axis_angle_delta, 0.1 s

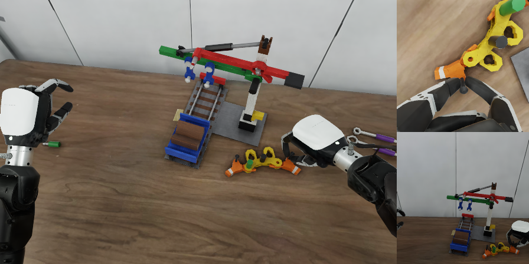R 510 -239 29, 1 9 -100, 66 75 8, 4, tips -6 144 174, -3 168 169, -12 129 110, -34 125 105, -51 127 109. L 532 299 172, 67 -45 -59, 62 -9 78, 23, tips 52 134 169, 48 179 163, 41 132 105, 62 128 97, 78 128 96. Camera 170 -50 759, 46 6 -88, 12 -99 -1

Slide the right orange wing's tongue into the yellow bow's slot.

right position: 0.3 -0.2 0.0; rotation: -0.56 -0.49 -0.67 0.5; gripper: 0.0; thumb: 0.0 0.0 0.0
left position: 0.0 0.0 0.0; gripper: 2.7; thumb: 0.0 0.0 0.0; index: 0.0 -0.1 0.0
